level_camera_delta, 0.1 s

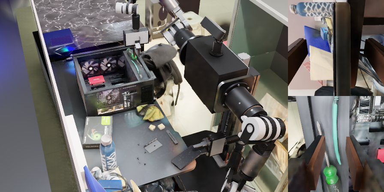R -45 1092 1610, -1 100 0, -96 0 -27, 20. L 277 1382 1124, -95 1 -32, 1 100 0, 55. Camera 1392, 0 66 75, 100 0 0

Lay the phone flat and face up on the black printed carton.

R500500500500500500498 L500500500500500500494
